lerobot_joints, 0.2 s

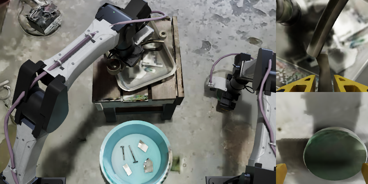R joints -13 173 99 -18 1 -84, 386 -398 37, -4 0 -100, 94 -33 -4, 93. L joints -36 135 118 -65 1 3, 397 20 402, 11 -9 -99, -63 -78 1, 19. Camera 16 -4 1201, 32 0 -95, -1 -100 0
{"right_j1.pos": -12.6, "right_j2.pos": 172.8, "right_j3.pos": 98.6, "right_j4.pos": -18.2, "right_j5.pos": 0.9, "right_j6.pos": -83.5, "right_grip.pos": 99, "left_j1.pos": -35.7, "left_j2.pos": 134.6, "left_j3.pos": 117.8, "left_j4.pos": -65.3, "left_j5.pos": 1.2, "left_j6.pos": 3.4, "left_grip.pos": 20}

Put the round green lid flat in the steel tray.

{"right_j1.pos": -12.6, "right_j2.pos": 172.6, "right_j3.pos": 98.6, "right_j4.pos": -17.1, "right_j5.pos": 0.9, "right_j6.pos": -83.6, "right_grip.pos": 100, "left_j1.pos": -36.4, "left_j2.pos": 134.5, "left_j3.pos": 124.7, "left_j4.pos": -69.9, "left_j5.pos": -0.4, "left_j6.pos": -11.8, "left_grip.pos": 0}
